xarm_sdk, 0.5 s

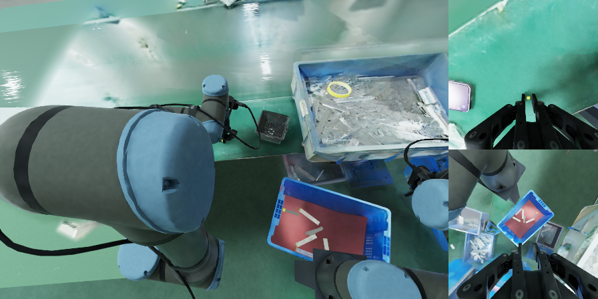R 229 -426 168, -1 1 -100, 83 55 0, 29. L 450 152 13, 0 0 -100, -26 -96 0, 18. Camera 27 32 775, 44 12 -89, 13 -99 -7
right.set_servo_cartesian([228.6, -426.4, 167.6, -179.9, -0.5, 123.6])
right.set_gripper_position(281)
left.set_servo_cartesian([449.6, 152.0, 12.9, 179.9, -0.2, -15.3])
left.set_gripper_position(176)

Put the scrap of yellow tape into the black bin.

right.set_servo_cartesian([228.6, -426.4, 167.7, -179.9, -0.5, 123.6])
right.set_gripper_position(275)
left.set_servo_cartesian([448.5, 151.7, 15.2, 179.9, 0.1, -15.3])
left.set_gripper_position(0)
